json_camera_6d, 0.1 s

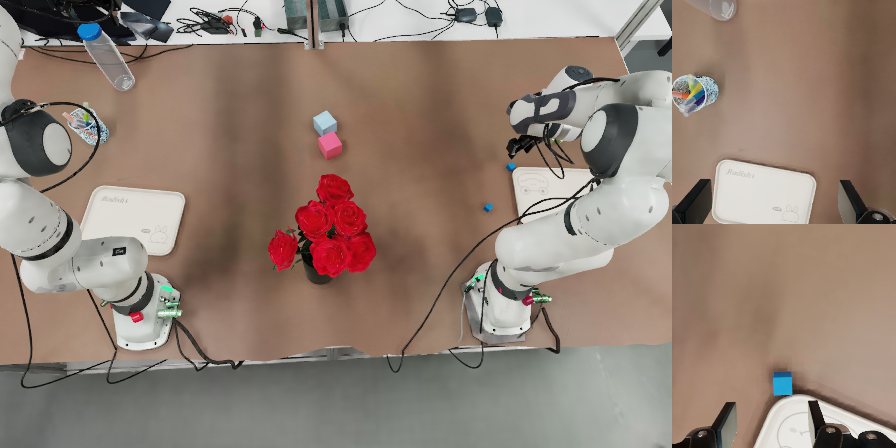R 595 -233 1321, 0 39 92, 92 -37 16, 54. L -582 -489 994, -5 41 91, 100 -5 8, 89. Camera 1227, 1 -38 -93
{"right": {"position": [0.595, -0.233, 1.321], "rotation": [-0.397, -0.846, 0.355, 0.918, -0.365, 0.157], "gripper": 0.054}, "left": {"position": [-0.582, -0.489, 0.994], "rotation": [-0.074, -0.912, 0.403, 0.996, -0.046, 0.080], "gripper": 0.089}}

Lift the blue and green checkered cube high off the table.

{"right": {"position": [0.600, -0.227, 1.337], "rotation": [-0.405, -0.848, 0.343, 0.914, -0.372, 0.160], "gripper": 0.055}, "left": {"position": [-0.582, -0.489, 0.994], "rotation": [-0.074, -0.912, 0.403, 0.996, -0.045, 0.080], "gripper": 0.089}}
